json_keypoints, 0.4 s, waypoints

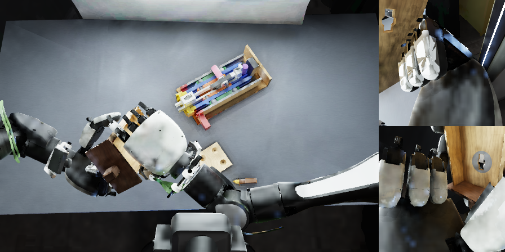R 305 140 255, -3 81 -58, -68 -44 -58, 77, tips 35 124 71, 37 21 81, 25 72 4, 39 72 -9, 55 69 -26. L 313 139 244, 63 -77 -3, -67 -53 -52, 87, tips 21 -128 73, 29 -16 77, 17 -69 6, 32 -69 -7, 46 -70 -20. Camera 155 8 867, 29 2 -96, 0 -100 -2
{"right": {"points": [308.8, 42.2, 324.7, 337.9, 161.4, 283.6, 271.4, 118.4, 226.9], "thumb": [35.3, 123.8, 71.0], "index": [37.3, 20.9, 80.8], "middle": [25.1, 72.3, 4.1], "ring": [39.5, 72.3, -8.6], "little": [54.5, 68.8, -25.5]}, "left": {"points": [237.0, 231.5, 247.9, 277.0, 110.3, 216.2, 349.1, 167.2, 272.0], "thumb": [21.2, -128.2, 72.6], "index": [28.5, -15.6, 76.6], "middle": [17.5, -68.8, 5.9], "ring": [31.6, -69.0, -7.4], "little": [45.9, -69.7, -20.4]}}

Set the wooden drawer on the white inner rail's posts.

{"right": {"points": [308.0, 43.0, 326.1, 321.9, 152.9, 272.9, 285.4, 129.4, 241.7]}, "left": {"points": [218.7, 254.3, 249.0, 256.5, 131.5, 214.7, 333.2, 191.7, 274.5], "thumb": [21.1, -128.5, 72.6], "index": [28.3, -14.9, 76.6]}}
